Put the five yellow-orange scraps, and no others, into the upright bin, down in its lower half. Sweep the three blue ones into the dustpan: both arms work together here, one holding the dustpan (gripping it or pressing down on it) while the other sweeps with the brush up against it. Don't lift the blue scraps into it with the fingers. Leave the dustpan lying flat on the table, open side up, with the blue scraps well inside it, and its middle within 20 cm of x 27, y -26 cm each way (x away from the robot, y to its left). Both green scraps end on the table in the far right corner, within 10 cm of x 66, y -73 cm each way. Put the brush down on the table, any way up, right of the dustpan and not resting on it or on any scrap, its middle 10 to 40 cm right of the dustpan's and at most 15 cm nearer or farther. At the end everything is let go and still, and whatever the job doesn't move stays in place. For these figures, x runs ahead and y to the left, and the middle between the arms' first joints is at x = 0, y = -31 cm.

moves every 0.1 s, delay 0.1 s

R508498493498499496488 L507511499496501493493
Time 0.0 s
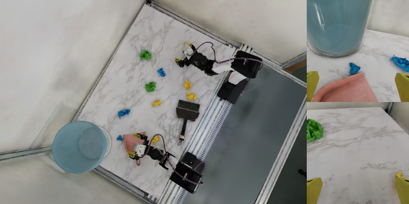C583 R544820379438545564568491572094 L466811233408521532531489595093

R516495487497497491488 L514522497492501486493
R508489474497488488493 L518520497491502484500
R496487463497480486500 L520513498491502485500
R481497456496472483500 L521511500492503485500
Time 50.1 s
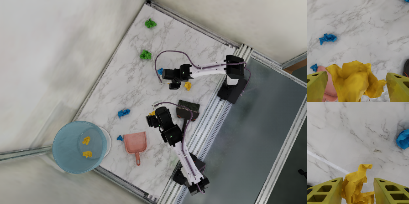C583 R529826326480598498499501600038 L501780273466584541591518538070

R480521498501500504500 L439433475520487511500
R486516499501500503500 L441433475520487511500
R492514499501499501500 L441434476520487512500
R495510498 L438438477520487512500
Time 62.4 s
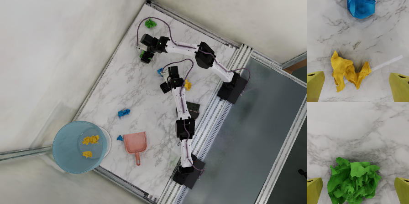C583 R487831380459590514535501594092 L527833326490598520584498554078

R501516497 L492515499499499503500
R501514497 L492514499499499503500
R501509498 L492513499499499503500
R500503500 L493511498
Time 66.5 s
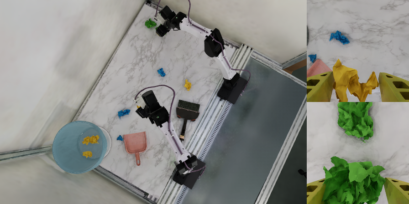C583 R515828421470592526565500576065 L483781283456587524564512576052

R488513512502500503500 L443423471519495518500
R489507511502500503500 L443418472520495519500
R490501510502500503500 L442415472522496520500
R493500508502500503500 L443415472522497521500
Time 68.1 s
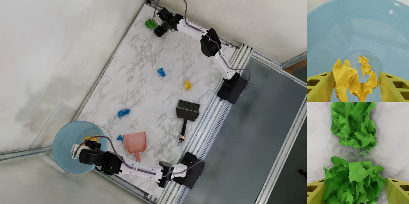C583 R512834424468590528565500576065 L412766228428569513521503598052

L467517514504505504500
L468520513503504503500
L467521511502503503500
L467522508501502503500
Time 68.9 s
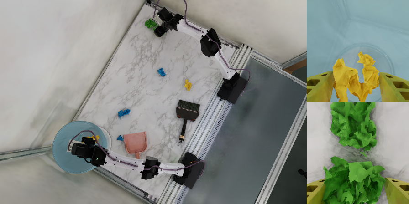C583 R512834424468590528565500576065 L400797230440580509521505598052

L477524492495496502500
L477523493496496503500
L480509497498498504500
L486497498500499505500
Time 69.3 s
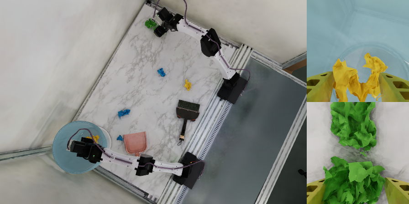C583 R512834424468590528565500576065 L396809227444583500517512598052

L488485500502500507500
L490482501502500507500
L490482501502501507500
L489482501503501507500
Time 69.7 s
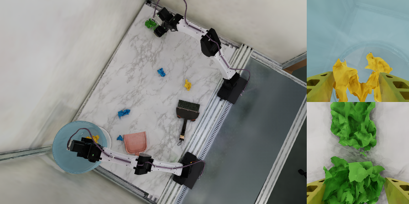C583 R512834424468590528565500576065 L395812226444583498516513598052

L490482502503501507500
L490482502503501507500
L491484502502501506500
L494486501502501505500
L496487500502500504500
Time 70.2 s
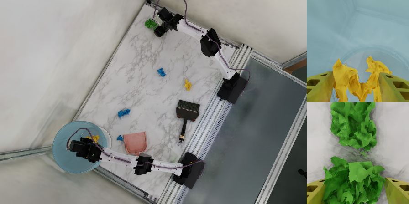C583 R512834424468590528565500576065 L393810226442581499516513598052

L498489502
L501491504
L503493504
L503496504
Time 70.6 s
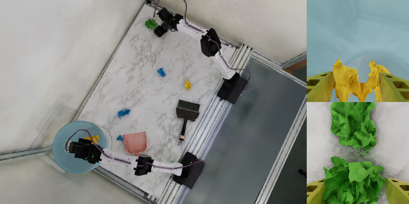C583 R512834424468590528565500576065 L392808225439579499515513598052

L502499504
L501501504
L501503503
L501503502
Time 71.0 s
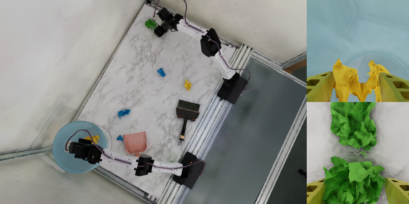C583 R512834424468590528565500576065 L392807226439579499515512598052

L501502501
L500503500
L500503500
L500502500
L500502500
L500502500
R500500500500500500524 L504487506503503501529
R500500500500500500524 L508471512507506503529
R504489496499500499514 L513455515510507505517
R509478491498500497500 L515439515511508508500
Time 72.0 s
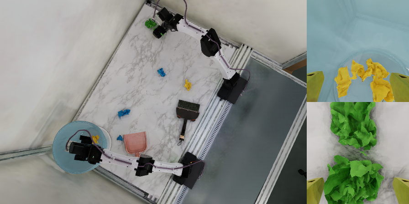C583 R512834424468591528565500576088 L394806227440580503518509598080

R511461490499500499500 L514429512510507511500
R509443492 L514430510509506512500
R510426494505501506500 L516433505507504512500
R512416495508501509500 L519436501506503512500
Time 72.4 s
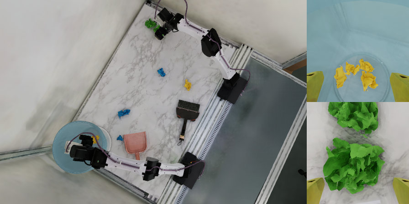C583 R516832420473594523565500576088 L399784230432572515523502597081

R526420488509502510500 L521435498505502513500
R539432481509502509500 L522431497504501514500
R546447477507502508500 L527432502503503514500
R543452479508502509500 L533436507501505514500
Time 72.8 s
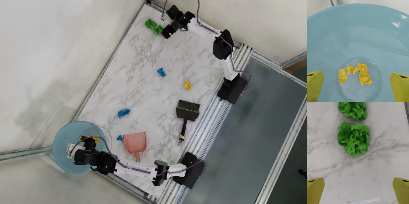C583 R528815413471592526567500574088 L406763229425563519524500597081

R533457485508502509500 L547452520498510510500
R526461487508501509500 L558462534495514507500
R510468495507500508500 L565477544493518504500
R500475500506499507500 L568488547492519502500
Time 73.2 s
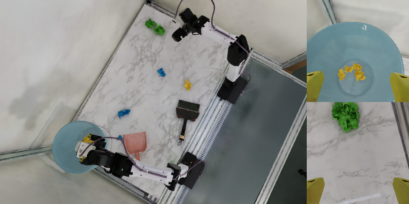C583 R543807406471591529570499572088 L422747235421555526533503594081

R493480504506498507500 L568506544490518498500
R492483504505498506500 L567516543488517497500
R492483504505498506500 L566528541487516495500
R492482504505498506500 L565535538486515494500
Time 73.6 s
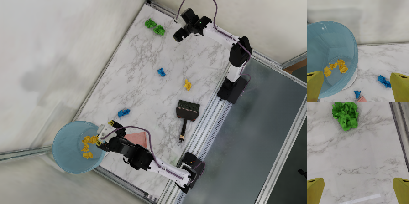C583 R543806406470591530570500571088 L445744253428556541553508584081

R493483504505498505500 L563539535485514493500
R495485503504499504500 L562541533485513493500
R497490502503499503500 L561545532485513493500
R498496501 L561548531485512493500
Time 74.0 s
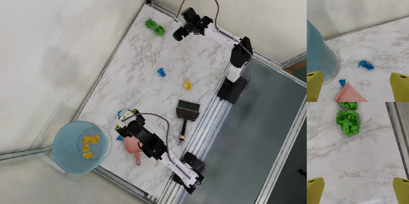C583 R542803407466588533569500572088 L468754268441565548570512570081

L559549530485512493500
R501502499 L559549529485511493500
R501502499 L558550529485511492500
R501502499 L558553530485511492500
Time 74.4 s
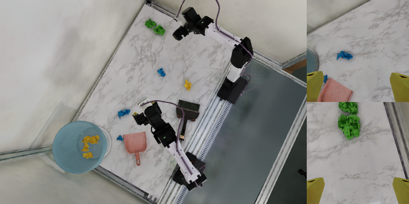C583 R541801407464587534569500573088 L489766282455574550583514553081

R501502499 L557559531483511492500
R501503499 L557568532481511491500
R501502499 L557570532480512491500
R501502499 L558568530480512492500
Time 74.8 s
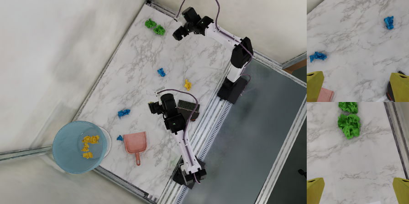C583 R541802407465587534569500573088 L510778295470581550592512536081

L559564530480513492500
L561558531482514492500
L562554532483514492500
L563554529482515491500
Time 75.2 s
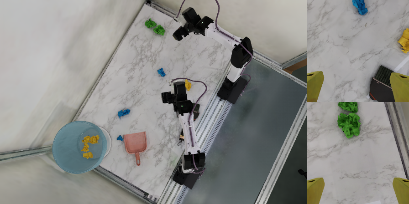C583 R542802407465587533569500573088 L530795307483590540598510518081

L562555527481515491500
L560557524481514492500
L551551520483512494500
L542546516486510496500
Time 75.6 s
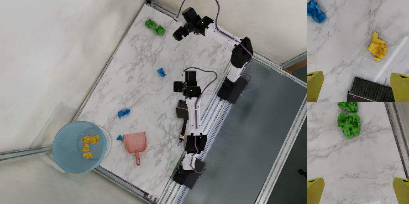C583 R542802407465587533569500573088 L549808321496594533600504502081

L525533504488506497500
L512525494489503499500
L504520487490502500500
L502520487490501500500
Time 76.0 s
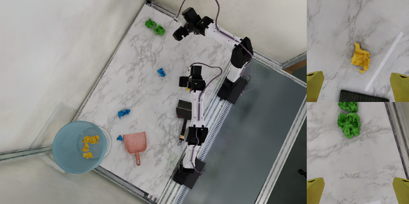C583 R542802407465587533569500573088 L557813326501595530600501496081

L502521488490501500500
L502521488491501500500
L502519490492501500500
L502514492494501500500
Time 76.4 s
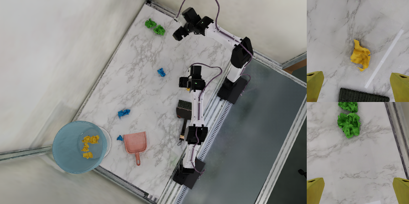C583 R542802407465587533569500573088 L557815325501596527600500496081

L501509494496501500500
L501504497
hold
hold
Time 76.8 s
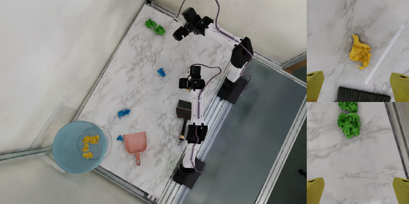C583 R542802407465587533569500573088 L557817323501597523600500495081

hold
L502513507503501500490
L503525514505501500490
L503537513503501500495
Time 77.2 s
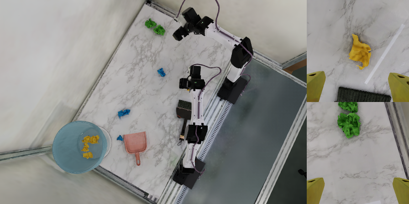C583 R542802407465587533569500573088 L557819323501598522600500495074

L503539514504500500500
L502536513504500500500
L502531510503500500500
L502522510503500500500
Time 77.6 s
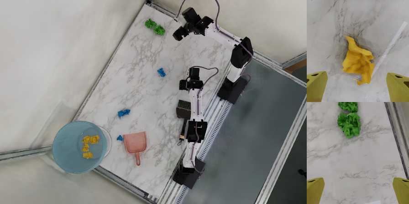C583 R542802407465587533569500573088 L558831323501598520600500494071

L501517508
L501511506
L500508505
L500504507
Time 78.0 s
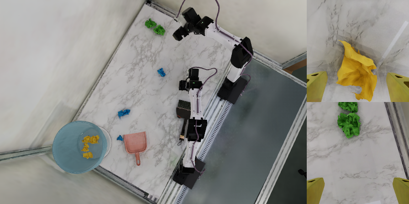C583 R542802407465587533569500573088 L558836324501598520600500494071

L500503506
L500503505
L500504505
L500502504
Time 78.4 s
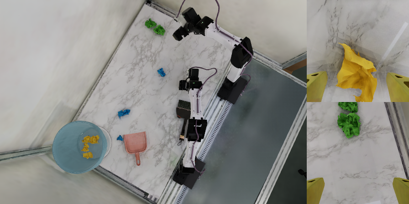C583 R542802407465587533569500573088 L558836324501598521600500494071

L500501504
hold
hold
hold
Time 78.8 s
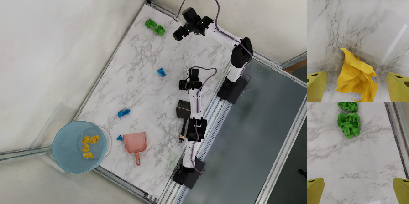C583 R542802407465587533569500573088 L558836326501597523600500494071

hold
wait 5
L499501499499500501495
L499500499499500501495
L499500499499500501492
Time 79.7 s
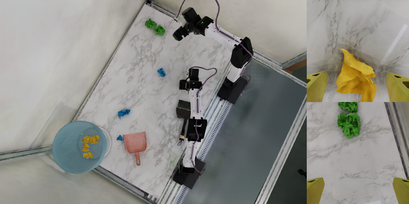C583 R542802407465587533569500573088 L559836326502597523600500494068

L498500499499500501492
L498500499499499501492
L497500499499499501492
L497499500499499500492
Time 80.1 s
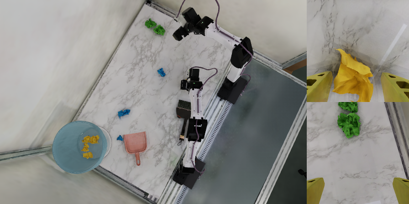C583 R542802407465587533569500573088 L559836326502597523600499493056

L497499500500499501492
L496499500500499501492
L497499499500499501492
L497499499500499501492
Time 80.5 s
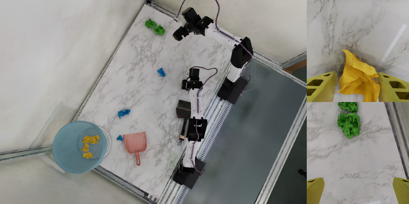C583 R542802407465587533569500573088 L560837326502597523600499493045

L497499499500499501492
L498499499500499500495
L498500499500500500495
L498485491498500501506
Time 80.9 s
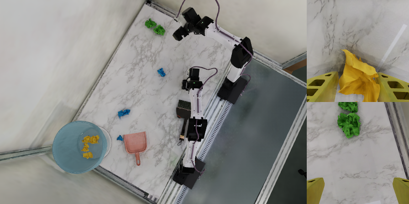C583 R542802407465587533569500573088 L559836326502597523600499493043

L498471483496500501500
L496453480497499501500
L494435479499499501500
L485419483506496502500
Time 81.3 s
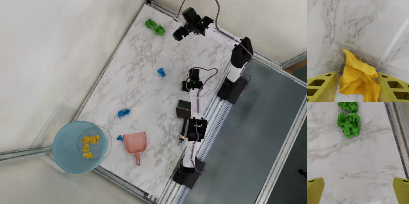C583 R542802407465587533569500573088 L558836322500599516600501493043

L476407488514494502500
L458408482518489504500
L443419471518485506500
L434433465516483507500
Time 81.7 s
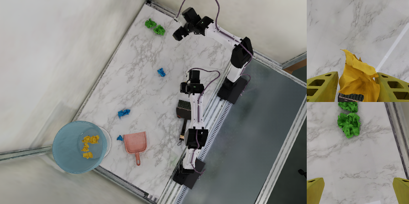C583 R542802407465587533569500573088 L551815315495597523600505499043

L434438467517483507500
L437438470519484507500
L438437470520484508500
L438436470520485508500
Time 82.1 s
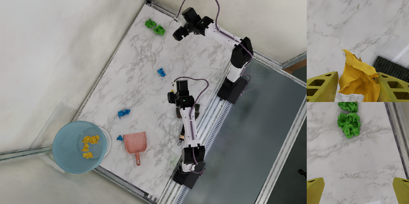C583 R542802407465587533569500573088 L530801301483594528598512517043

L438436471520486509500
L438437470520486510500
L439438469520487510500
L439438468520487511500
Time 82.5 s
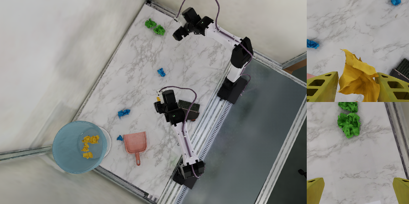C583 R542802407465587533569500573088 L509787289470589535591516537043

L439437468520488511500
L440436469520488512500
L440434470520488512500
L440428472522489513500
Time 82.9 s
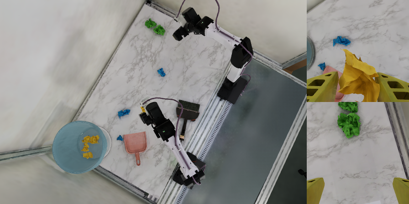C583 R542802407465587533569500573088 L488776276457583536581518556043

L439422473524489515500
L440423473524489515500
L440426473523490516500
L437432472522489515500
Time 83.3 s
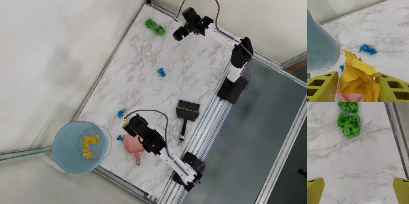C583 R542802407465587533569500573088 L467762262443574535567517573043

L433441473520489514500
L430453473518488513500
L429459471517488512500
L429466469517487512500
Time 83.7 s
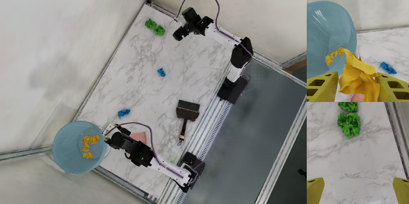C583 R542802407465587533569500573088 L445752248431566530550513586043

L428469468517486512500
L431481471515487510500
L432490475514488508500
L443503485511492505500
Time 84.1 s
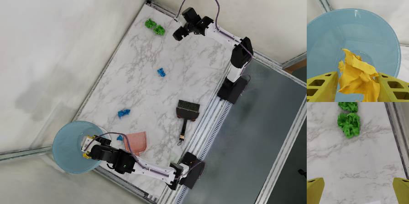C583 R542802407465587533569500573088 L422754234424562520531507595043

L452510493509496503500
L465517503507499501500
L471520508506501500500
L476525510505502499500
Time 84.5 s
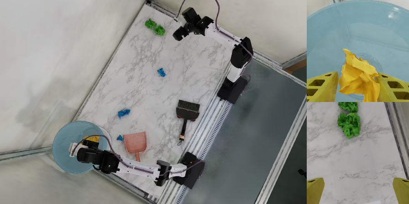C583 R542802407465587533569500573088 L408767229427567515523504597043

L476528511505503498500
L477530513506504497500
L477530515507505497500
L482529517508506496500
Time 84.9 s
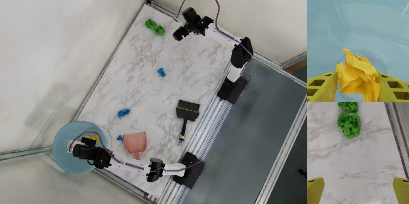C583 R542802407465587533569500573088 L401786232435574514525503597043

L486528519509506496500
L489527520510507495500
L491528522511508495500
L490526521511508496500
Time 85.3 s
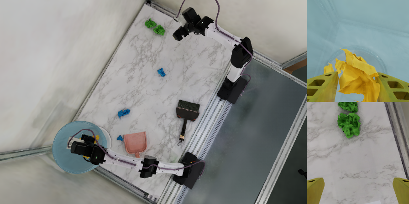C583 R542802407465587533569500573088 L399799235442579518528498596043

L490526520511507496500
L491510515509505499500
L493497511508504501500
L497486508507503502500
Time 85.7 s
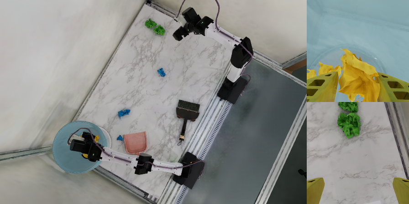C583 R542802407465587533569500573088 L397811239448582524532493595043

L496484507507502503500
L497489506506502502500
L497491506506502502500
L497491505506502502500
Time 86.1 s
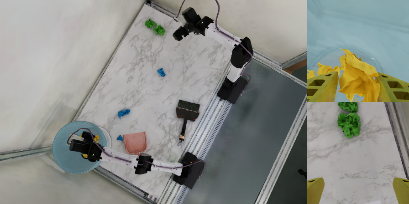C583 R542802407465587533569500573088 L397809240448581526533491594043

L497492503504501502500
L496493502503501503500
L496493501502500503500
L496493501501500503500
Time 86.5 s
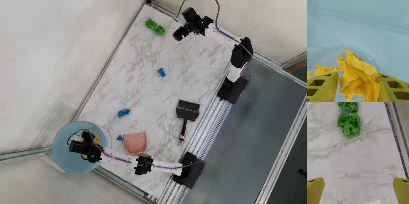C583 R542802407465587533569500573088 L397809241449581530534487593043

L497493500
L498492500
L498493500
L499494499
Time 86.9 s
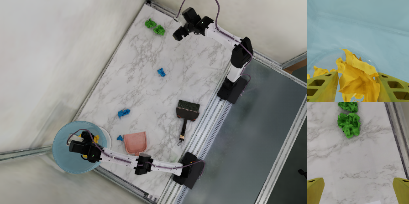C583 R542802407465587533569500573088 L396809241448580530534487593043

L500495499
L501495499
L501495499
L501494499
